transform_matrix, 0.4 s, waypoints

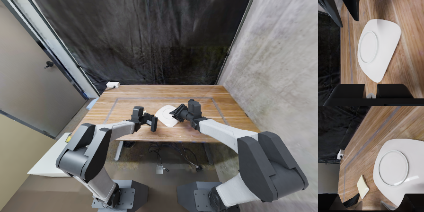R 434 -61 131, 74 47 -48, -14 -59 -80, 36. L 464 91 83, 58 -62 -53, -58 14 -81, 0. Camera 30 15 650, 69 3 -72, 2 -100 -2
right matrix: 0.653 -0.139 0.745 0.434 -0.659 -0.590 0.467 -0.061 0.374 -0.795 -0.477 0.131; gripper: 0.036
left matrix: -0.573 -0.576 0.583 0.464 -0.772 0.141 -0.619 0.091 0.275 -0.805 -0.526 0.083; gripper: 0.000

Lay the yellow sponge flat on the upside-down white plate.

right matrix: 0.464 -0.365 0.807 0.443 -0.874 -0.339 0.349 0.075 0.146 -0.867 -0.476 0.069; gripper: 0.035
left matrix: -0.207 -0.878 0.430 0.503 -0.711 -0.167 -0.683 0.159 0.672 -0.448 -0.590 0.071
